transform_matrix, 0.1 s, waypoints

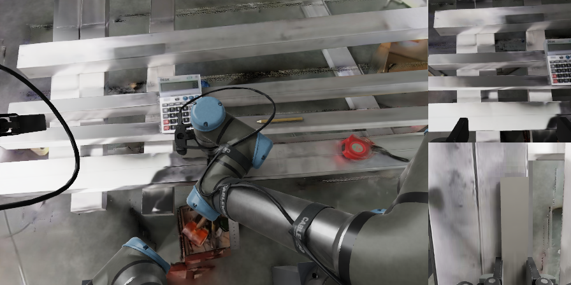R 421 -1 19, 6 0 -100, 100 -2 6, 25. L 371 349 409, 47 -2 -88, -2 -100 1, 87. Camera 122 12 901, 35 -3 -94, -8 -100 0
right matrix: 0.020 0.998 0.059 0.421 1.000 -0.020 -0.002 -0.001 -0.001 0.059 -0.998 0.019; gripper: 0.025
left matrix: 0.882 -0.019 0.471 0.371 -0.010 -1.000 -0.022 0.349 0.471 0.015 -0.882 0.409; gripper: 0.087

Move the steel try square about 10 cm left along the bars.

right matrix: 0.028 0.998 0.063 0.421 1.000 -0.028 -0.005 -0.001 -0.003 0.063 -0.998 0.019; gripper: 0.060
